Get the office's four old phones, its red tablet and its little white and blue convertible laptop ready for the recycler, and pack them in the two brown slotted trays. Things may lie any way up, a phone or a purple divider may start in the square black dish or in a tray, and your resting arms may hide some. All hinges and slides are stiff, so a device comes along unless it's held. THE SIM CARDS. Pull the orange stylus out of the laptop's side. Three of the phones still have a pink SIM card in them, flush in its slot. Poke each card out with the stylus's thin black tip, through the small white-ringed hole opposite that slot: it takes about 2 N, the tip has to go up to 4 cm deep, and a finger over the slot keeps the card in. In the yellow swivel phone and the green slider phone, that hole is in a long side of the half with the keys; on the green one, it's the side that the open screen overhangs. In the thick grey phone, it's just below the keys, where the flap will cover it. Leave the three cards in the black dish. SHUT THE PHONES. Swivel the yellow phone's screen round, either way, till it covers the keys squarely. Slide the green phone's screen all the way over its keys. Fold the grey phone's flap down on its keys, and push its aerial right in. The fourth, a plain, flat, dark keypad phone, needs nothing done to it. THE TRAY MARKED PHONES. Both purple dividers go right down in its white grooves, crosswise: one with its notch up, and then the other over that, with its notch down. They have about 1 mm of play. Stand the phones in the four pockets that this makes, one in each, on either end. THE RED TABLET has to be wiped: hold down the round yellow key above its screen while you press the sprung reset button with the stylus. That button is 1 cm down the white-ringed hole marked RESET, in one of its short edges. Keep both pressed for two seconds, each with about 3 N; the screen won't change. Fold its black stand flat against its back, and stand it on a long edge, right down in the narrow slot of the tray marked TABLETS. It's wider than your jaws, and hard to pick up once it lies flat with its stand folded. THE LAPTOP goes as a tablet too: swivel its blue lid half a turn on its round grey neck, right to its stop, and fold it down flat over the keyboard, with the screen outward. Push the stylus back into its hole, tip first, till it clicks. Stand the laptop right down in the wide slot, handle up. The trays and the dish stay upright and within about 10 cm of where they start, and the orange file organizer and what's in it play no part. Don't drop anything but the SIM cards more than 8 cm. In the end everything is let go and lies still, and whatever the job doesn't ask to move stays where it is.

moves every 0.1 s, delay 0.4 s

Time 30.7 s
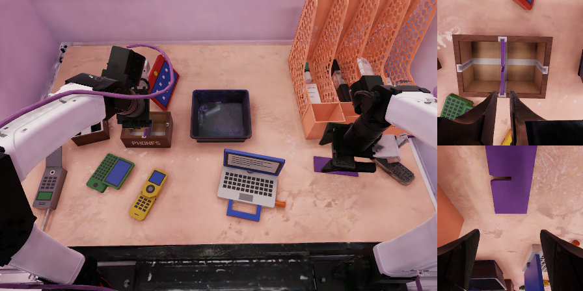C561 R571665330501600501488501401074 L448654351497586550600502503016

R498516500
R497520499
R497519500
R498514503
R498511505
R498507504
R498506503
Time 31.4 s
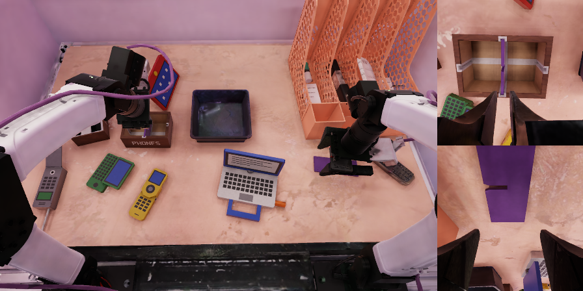C561 R571670329501600499488499401074 L448654351497587550600502503016

R498507502
R498509502
R498510501
R498507501
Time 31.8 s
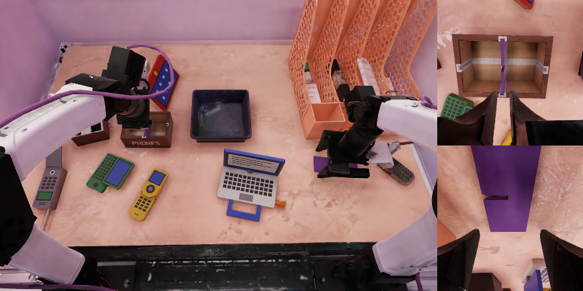C561 R571673329501600499488500401074 L448654351497587550600502503016

R498503502
R498502501
R499502500
R499502500
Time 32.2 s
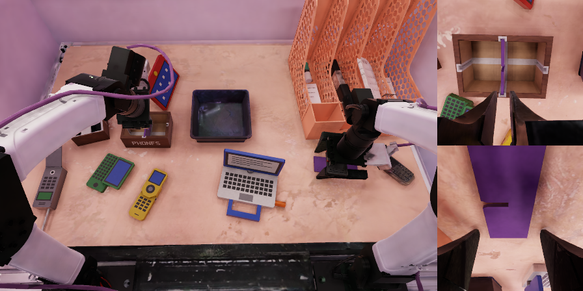C561 R571676329501600499488500401074 L448654351497587550600502503016

R498502500
R498502500
R498502500
R498502500501501501460
R498502500501501501460
R498502500500501501460
R499501500500501501460
R499501500500501501460
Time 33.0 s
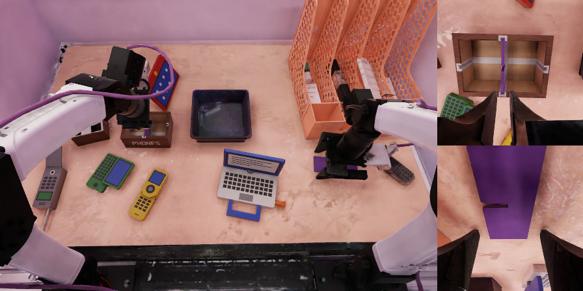C561 R571676329501600499487500401074 L448654351496587550600502503016

R499501500500501501460
hold
R499501500
R499501500
